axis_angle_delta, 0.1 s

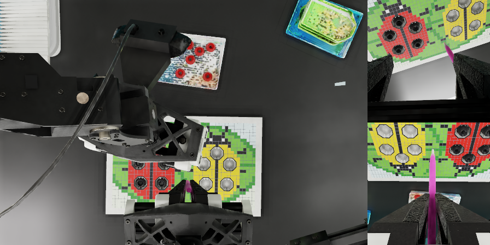R -90 -11 118, 37 -1 -93, 1 100 -1, 7. L -28 32 125, -20 -18 -96, -20 -95 23, 59. Camera -4 -2 730, 1 -1 -100, -1 -100 1

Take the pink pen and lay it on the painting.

right position: 0.0 0.0 0.0; gripper: 0.0
left position: 0.8 2.2 1.0; rotation: -0.55 -0.68 -0.48 18.4; gripper: 5.9
